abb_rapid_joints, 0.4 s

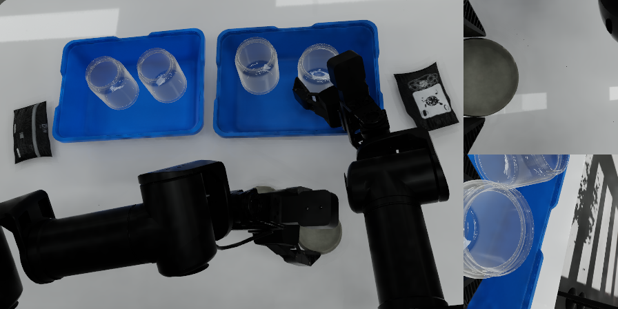R joints -10 -17 9 -70 -7 14 21, 580 -216 47, 79 37 -49, 42 -91 1, 84. L joints -35 7 -80 -94 9 61 -24, 255 -213 53, -1 -51 -86, -100 3 -1, 82. Camera 148 -190 841, 30 17 -94, 3 -99 -16
T_ROB_R: MoveAbsJ [-10.3,-17.4,8.8,-70.1,-6.8,14.0,21.0], vmax, fine, tool0;
T_ROB_R: g_MoveTo 83.9;
T_ROB_L: MoveAbsJ [-34.5,6.8,-80.4,-93.5,9.2,61.4,-24.1], vmax, fine, tool0;
T_ROB_L: g_MoveTo 82.3;

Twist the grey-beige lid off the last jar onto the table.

T_ROB_R: MoveAbsJ [-10.9,-19.4,12.0,-69.5,-10.3,13.6,19.0], vmax, fine, tool0;
T_ROB_R: g_MoveTo 99.5;
T_ROB_L: MoveAbsJ [-33.3,5.0,-82.3,-82.9,7.8,52.7,-24.3], vmax, fine, tool0;
T_ROB_L: g_MoveTo 42.9;
